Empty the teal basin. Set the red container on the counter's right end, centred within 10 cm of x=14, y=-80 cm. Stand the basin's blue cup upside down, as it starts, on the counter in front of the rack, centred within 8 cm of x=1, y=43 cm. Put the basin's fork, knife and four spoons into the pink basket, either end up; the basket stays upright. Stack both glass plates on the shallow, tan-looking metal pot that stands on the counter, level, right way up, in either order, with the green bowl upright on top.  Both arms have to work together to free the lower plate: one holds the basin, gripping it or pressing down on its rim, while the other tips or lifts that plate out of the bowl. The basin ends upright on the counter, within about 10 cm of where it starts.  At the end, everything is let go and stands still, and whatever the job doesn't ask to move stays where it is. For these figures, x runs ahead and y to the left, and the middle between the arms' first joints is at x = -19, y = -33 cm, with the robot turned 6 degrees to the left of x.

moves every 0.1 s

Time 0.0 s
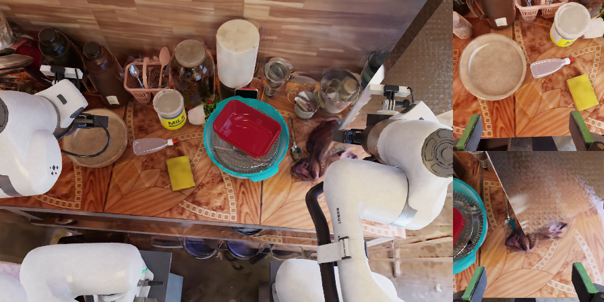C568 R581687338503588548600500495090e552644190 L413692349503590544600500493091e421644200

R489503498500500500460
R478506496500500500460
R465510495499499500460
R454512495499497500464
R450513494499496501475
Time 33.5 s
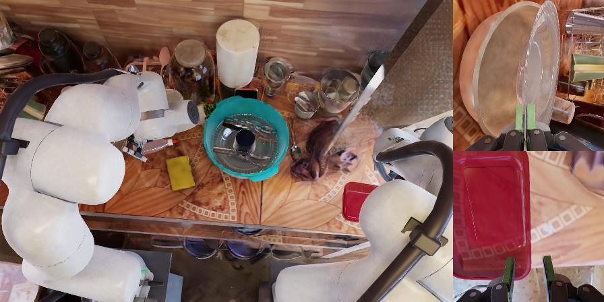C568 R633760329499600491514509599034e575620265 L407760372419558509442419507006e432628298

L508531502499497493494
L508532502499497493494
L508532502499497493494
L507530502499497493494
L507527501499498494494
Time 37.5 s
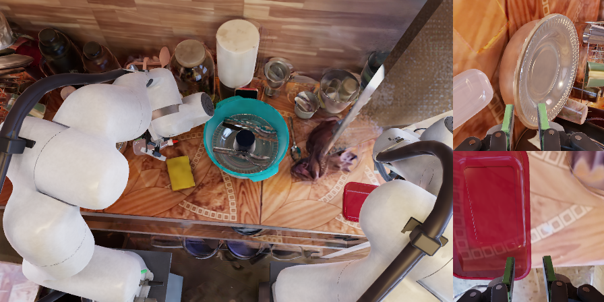C568 R633760329499600491514509599034e575620265 L422759369424565501435424501033e434628297

L526461500513481500540
L523470500514477499540
L521476500515475500538
L520478502515475500529
L520480503516474500520
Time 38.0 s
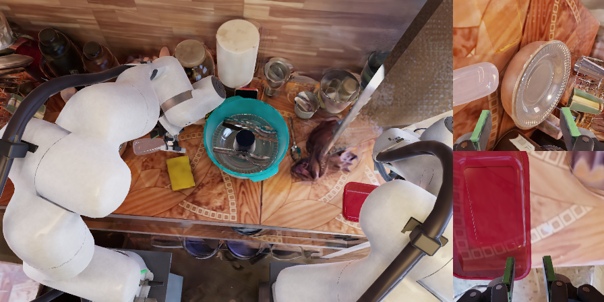C568 R633760329499600491514509599034e575620265 L431752366426567490437426476074e435627295

L521481503515474500510
L521482503515474500500
L520481504515474501500
L520481504515474501500
L519481504515474501500
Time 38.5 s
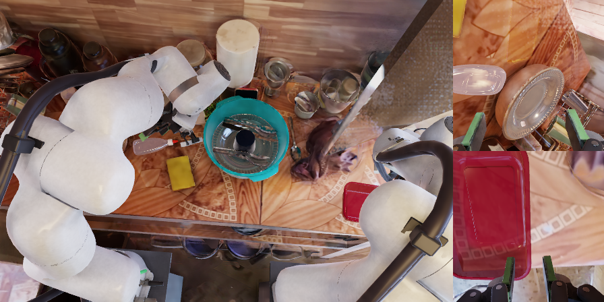C568 R633760329499600491514509599034e575620265 L440748363434571475450434444085e437628297

L519481504515474501500
L518481504515473501500
L518481504515473501500
L518481504515473501500
L517481504515473501500
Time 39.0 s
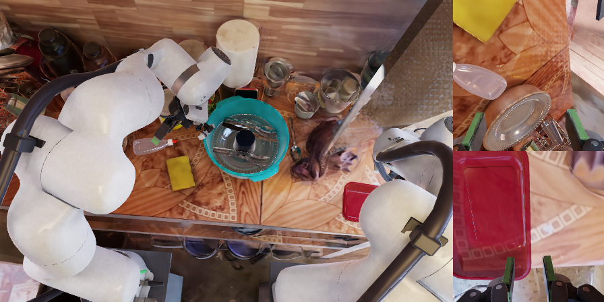C568 R633760329499600491514509599034e575620265 L449746361445576466471444422085e437628297

L516480504515473501500
L515479503515473501500
L515477502515474501500
L515476501516474500500
L515475501516474500500
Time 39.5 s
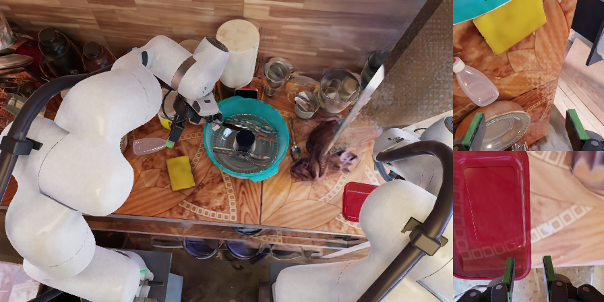C568 R633760329499600491514509599034e575620265 L457744359457581460499455410085e436627296

L516475502517473500500
L516477502517473500500
L516479501517473500500
L517480500517474499500
L517481499517474499500
